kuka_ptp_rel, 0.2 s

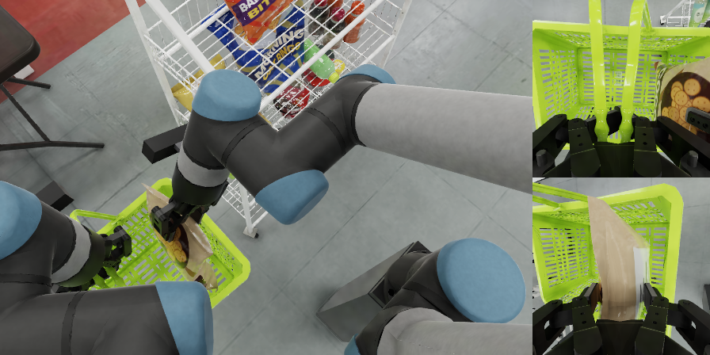R joints -182 -93 135 -132 -62 -1, 376 -16 997, 2 47 -88, -2 -88 -47, 51. L joints -219 -97 127 -119 -90 -39, 388 112 1036, 0 0 -100, 0 -100 0, 0. Camera 152 1 1652, 26 -25 -93, -70 -71 -1

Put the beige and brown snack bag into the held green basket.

R: PTP_REL {A1 0.99, A2 1.64, A3 0.40, A4 -2.47, A5 -0.45, A6 1.13}
R: GRIP(50.6)
L: GRIP(0.0)
